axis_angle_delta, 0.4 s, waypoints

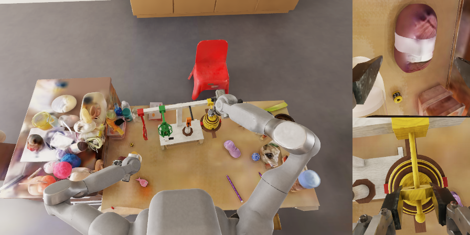R 611 -224 348, 33 4 -94, 12 -99 0, 36. L 400 357 93, 24 38 -89, 13 90 42, 87. Camera 32 10 1451, 46 -1 -89, -4 -100 -1

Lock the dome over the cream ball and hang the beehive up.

right position: 0.1 0.0 0.1; rotation: -0.74 -0.14 0.65 0.2; gripper: 6.0
left position: 0.0 0.0 0.0; gripper: 8.8
